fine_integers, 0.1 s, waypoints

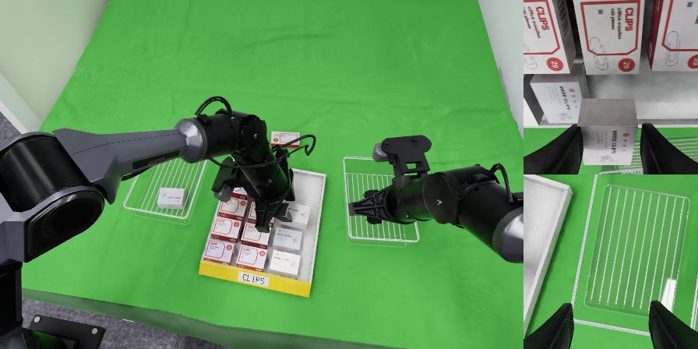R 317 -208 131, 38 13 -92, 28 -96 -2, 50. L 310 -39 79, -6 -37 -93, 99 -11 -2, 37. Camera 12 -38 689, 51 8 -85, 15 -99 0
31719,-20750,13081,-29715,-4127,-6103,5000,31044,-3878,7853,21305,19205,-4346,3745

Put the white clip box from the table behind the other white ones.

31900,-21915,12709,-29921,-3845,-5783,4965,31713,-3904,7838,21145,19331,-4122,2738
